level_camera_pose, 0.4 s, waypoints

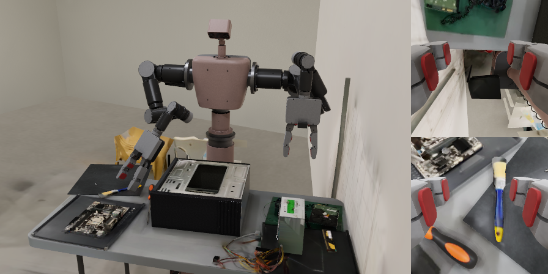R -370 845 1689, -52 79 -30, -54 -4 84, 106. L 420 697 1674, 0 100 -2, -98 0 21, 104. Camera 912, 0 34 94, 100 0 0
R407711672448579470446496584106 L605674669500600498402500521104

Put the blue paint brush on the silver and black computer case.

R388713677422545457451498587106 L605674669500600498402500521105
